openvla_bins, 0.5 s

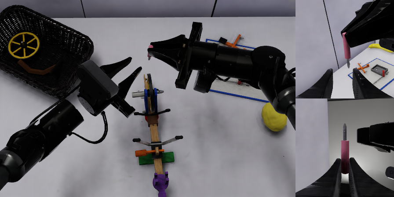R 16 -99 736, -94 -18 29, -29 88 -38, 8. L -35 -64 756, 68 -63 37, 70 70 -10, 23. Camera 931, 0 -40 -92

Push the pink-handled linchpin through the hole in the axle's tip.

137 140 175 81 138 120 0 116 120 146 137 67 139 61
